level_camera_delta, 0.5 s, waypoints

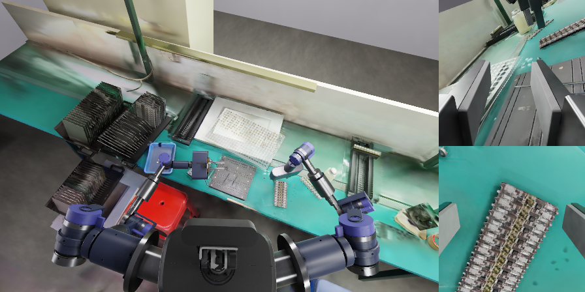R 368 1192 557, 4 99 16, 97 -7 22, 70. L 36 1151 614, 100 6 2, -1 52 -86, 27. Camera 1272, 2 84 54, 100 -2 0

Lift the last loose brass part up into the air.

R449498528474408485455 L500500500500500500499
